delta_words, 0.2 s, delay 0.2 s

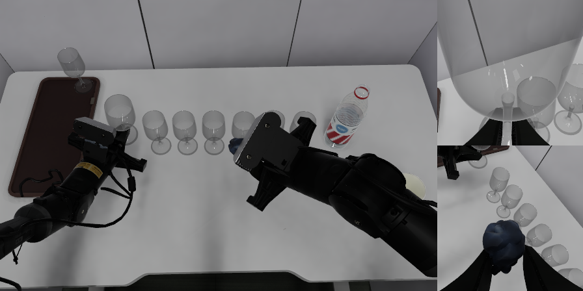R 52 523 265, -47 68 56, 56 -26 79, 24. L -207 693 403, 26 38 89, 93 15 -33, 7. Camera 866, 0 88 47, 100 0 0

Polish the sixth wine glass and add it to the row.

R right 9 down 16 tipnear 2 cw 1 tipright 3 close 24 L left 45 down 66 away 22 tipnear 5 ccw 10 tipright 8 close 7
